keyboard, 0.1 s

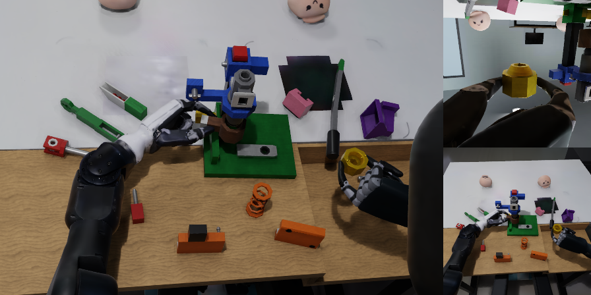R 321 710 448, -34 10 93, -94 1 -34, 39, tips -3 91 169, -5 148 186, -16 93 120, -33 96 122, -55 97 120. L 82 752 538, 99 -1 -13, 13 -4 99, 16, tips 0 114 157, 0 155 167, 8 104 106, 27 105 107, 46 109 110. Camera 849, 11 83 54, 99 -13 0

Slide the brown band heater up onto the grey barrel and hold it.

R> x39 L> r3 x16
